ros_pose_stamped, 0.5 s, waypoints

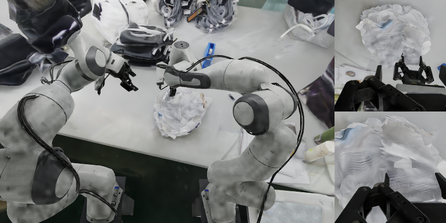R 545 -35 192, 0 10 -99, 100 4 0, 69. L 452 143 372, 11 -51 -86, 97 22 -1, 87. Camera -129 -22 1104, 50 1 -87, 3 -100 1
right_pose: {position: {x: 0.5446, y: -0.0350, z: 0.1918}, orientation: {x: -0.692, y: -0.720, z: -0.037, w: 0.037}}
right_gripper: {position: 0.0691}
left_pose: {position: {x: 0.4525, y: 0.1426, z: 0.3720}, orientation: {x: 0.600, y: 0.754, z: -0.169, w: 0.209}}
left_gripper: {position: 0.0875}

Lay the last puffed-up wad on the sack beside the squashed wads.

right_pose: {position: {x: 0.5547, y: -0.0268, z: 0.1726}, orientation: {x: -0.698, y: -0.714, z: -0.041, w: 0.043}}
right_gripper: {position: 0.0287}
left_pose: {position: {x: 0.4521, y: 0.1419, z: 0.3713}, orientation: {x: 0.600, y: 0.752, z: -0.170, w: 0.213}}
left_gripper: {position: 0.0868}
